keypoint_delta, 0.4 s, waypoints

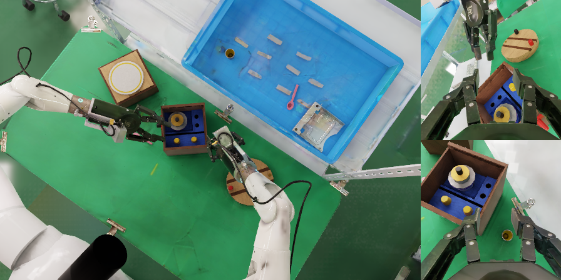R 17 1350 238, -35 73 59, 86 1 51, 47. L -144 1286 237, 91 35 -23, -39 57 -72, 50. Camera 1539, 0 99 16, 100 0 0

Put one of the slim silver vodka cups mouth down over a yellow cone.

R526534486506506501518506498 L510505491516467500500489510
